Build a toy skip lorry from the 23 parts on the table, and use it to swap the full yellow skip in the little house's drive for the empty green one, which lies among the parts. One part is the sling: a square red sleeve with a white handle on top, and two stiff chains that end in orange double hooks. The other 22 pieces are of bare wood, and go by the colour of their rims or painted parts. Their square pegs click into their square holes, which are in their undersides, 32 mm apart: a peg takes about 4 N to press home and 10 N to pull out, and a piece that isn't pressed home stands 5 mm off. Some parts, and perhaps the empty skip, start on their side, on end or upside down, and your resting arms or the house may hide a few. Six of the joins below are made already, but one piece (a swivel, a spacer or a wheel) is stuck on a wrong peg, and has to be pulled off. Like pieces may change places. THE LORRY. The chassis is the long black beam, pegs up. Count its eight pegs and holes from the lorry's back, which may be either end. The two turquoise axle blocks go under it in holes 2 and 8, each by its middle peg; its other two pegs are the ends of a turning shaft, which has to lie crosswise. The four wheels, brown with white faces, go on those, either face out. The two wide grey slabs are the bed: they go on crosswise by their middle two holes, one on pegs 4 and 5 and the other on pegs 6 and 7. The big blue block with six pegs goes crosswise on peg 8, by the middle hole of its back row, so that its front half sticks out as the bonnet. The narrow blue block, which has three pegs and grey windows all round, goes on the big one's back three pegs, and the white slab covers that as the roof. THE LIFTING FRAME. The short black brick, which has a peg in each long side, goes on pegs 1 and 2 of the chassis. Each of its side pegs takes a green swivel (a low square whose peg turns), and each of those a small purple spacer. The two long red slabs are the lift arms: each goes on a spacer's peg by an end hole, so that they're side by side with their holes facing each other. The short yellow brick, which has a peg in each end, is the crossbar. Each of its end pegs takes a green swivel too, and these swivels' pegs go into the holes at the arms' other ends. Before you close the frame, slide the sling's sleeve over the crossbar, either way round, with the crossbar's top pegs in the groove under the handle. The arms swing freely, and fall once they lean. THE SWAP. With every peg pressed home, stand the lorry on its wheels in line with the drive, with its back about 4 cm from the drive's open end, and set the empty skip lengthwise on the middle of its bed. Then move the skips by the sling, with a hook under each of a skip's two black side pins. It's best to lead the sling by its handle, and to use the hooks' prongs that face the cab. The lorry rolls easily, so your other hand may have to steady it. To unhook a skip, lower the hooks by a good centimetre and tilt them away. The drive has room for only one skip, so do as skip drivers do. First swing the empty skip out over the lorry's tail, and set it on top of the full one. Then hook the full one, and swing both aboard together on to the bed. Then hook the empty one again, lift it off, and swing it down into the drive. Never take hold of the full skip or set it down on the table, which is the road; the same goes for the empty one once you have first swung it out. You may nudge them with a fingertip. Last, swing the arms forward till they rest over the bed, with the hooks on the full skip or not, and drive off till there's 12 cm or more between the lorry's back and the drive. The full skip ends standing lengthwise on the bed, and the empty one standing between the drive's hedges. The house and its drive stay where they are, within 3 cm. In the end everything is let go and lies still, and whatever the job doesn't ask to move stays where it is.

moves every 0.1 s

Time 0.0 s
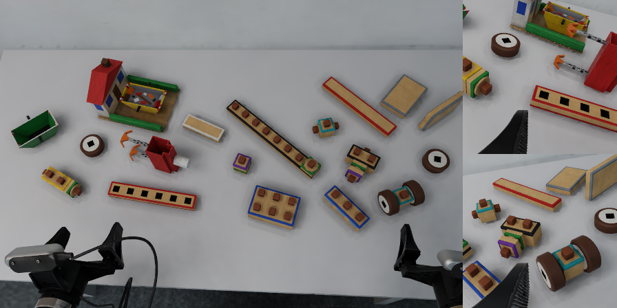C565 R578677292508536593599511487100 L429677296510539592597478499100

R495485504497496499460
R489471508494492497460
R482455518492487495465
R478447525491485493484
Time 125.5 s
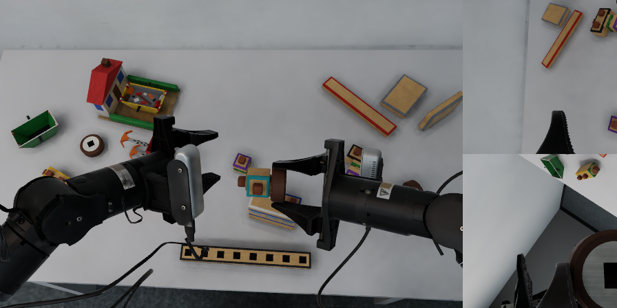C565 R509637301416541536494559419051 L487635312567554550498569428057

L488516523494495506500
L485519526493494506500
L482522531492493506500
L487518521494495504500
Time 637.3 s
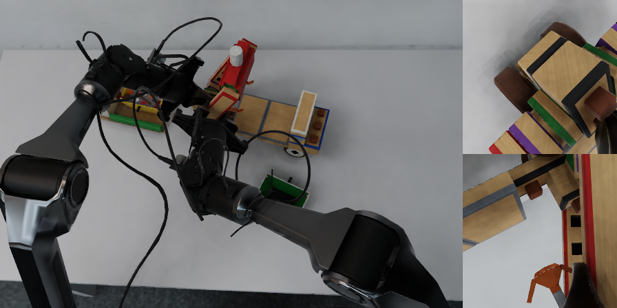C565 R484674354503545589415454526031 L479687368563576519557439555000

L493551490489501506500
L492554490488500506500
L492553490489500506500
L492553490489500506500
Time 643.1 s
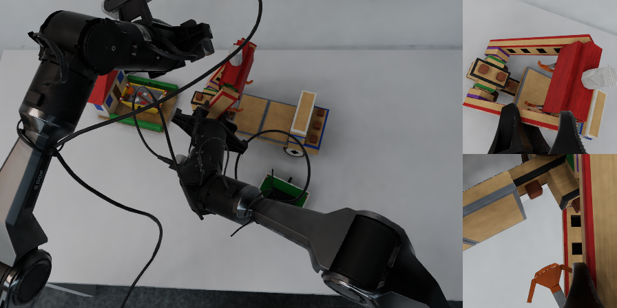C565 R484673354502545589415454526031 L480629353540575553588453499048

L510496503515507518500
L514510509513508519500
L517519512512508519500
L514520511508506514500
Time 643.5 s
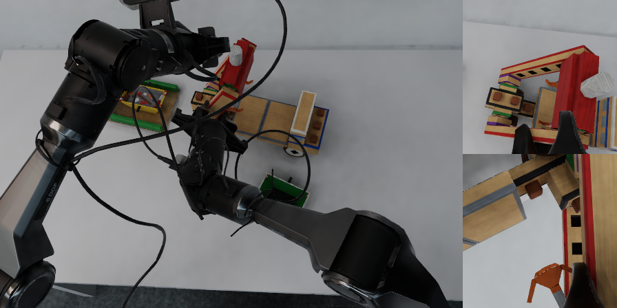C565 R484673354502545589415454526031 L484629354531573561595472486048

L515523510506506513500
L515522509505507512500
L516521508506507512500
L513517507504506509500
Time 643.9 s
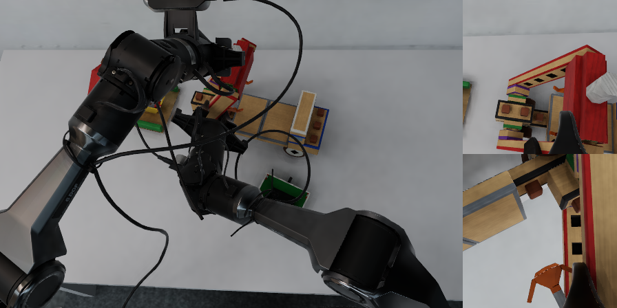C565 R484673354502545589415454526031 L487634356526572564597484479048

L513515505503505508500
L512514505503505507500
L513514504504505507500
L512514504504505507500
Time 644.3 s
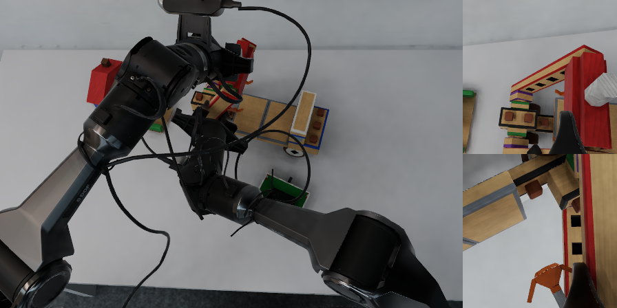C565 R484673354502545589415454526031 L489636356523572566596492475048

L512514504503505507500
L512514504503505506500
L511513503502504505500
L509511503501503504500
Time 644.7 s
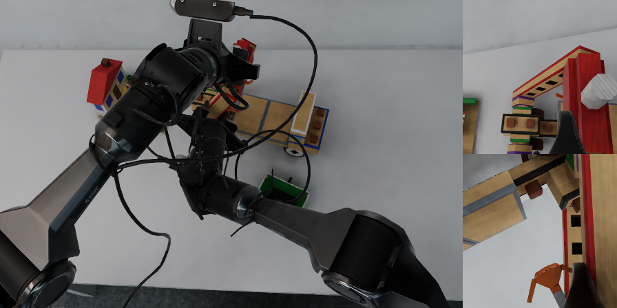C565 R484673354502545589415454526031 L491638357522571567596498472048

L507509502501503503500
L506508502
L506508502
L506508501
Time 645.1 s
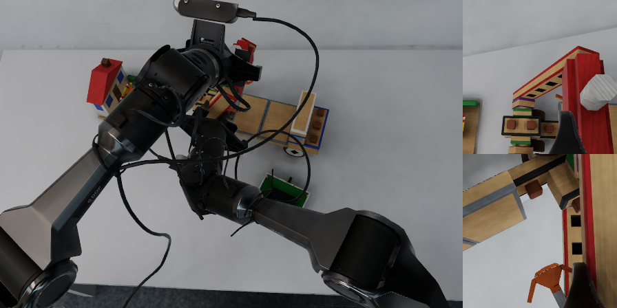C565 R484673354502545589415454526031 L492638357522570568596499470048

L505507501
L503505501
L501502501
hold
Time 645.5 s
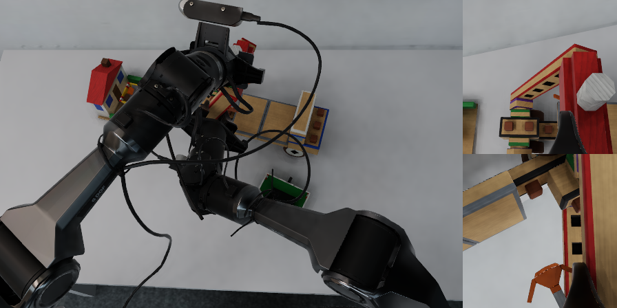C565 R484673354502545589415454526031 L493640357522571567595500469048

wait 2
L501506507
L502511512
L503513515501499499500
L502511514
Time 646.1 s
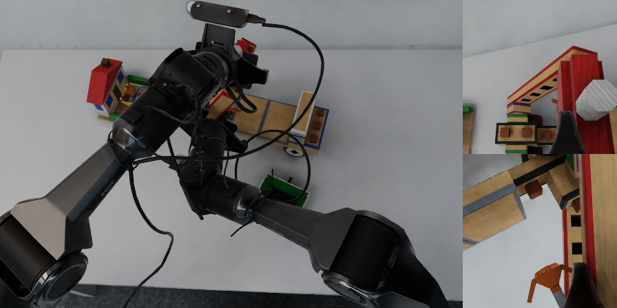C565 R484673354502545589415454526031 L495644360522571567595501468048

L501508511
L499507509
L498504506
L498504506
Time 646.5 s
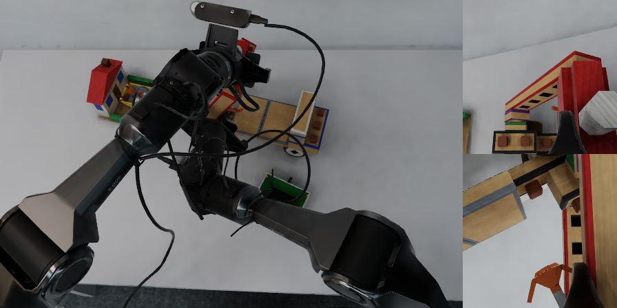C565 R484673354502545589415454526031 L496646362523570568595501468048

L498505506
L499505507
L499506508
L498503506500499499460
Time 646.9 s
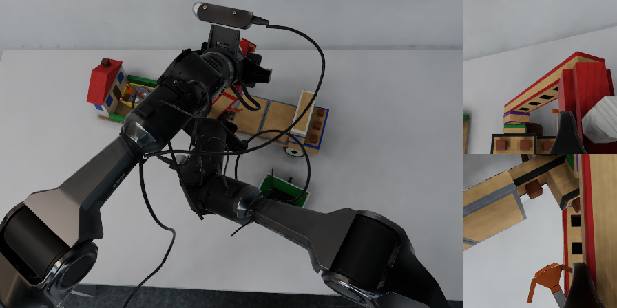C565 R484673354502545589415454526031 L496649364522570567595501468040

L497500504500499499460
L497498503500499499468
L499498501500499499480
L500498501500499499481
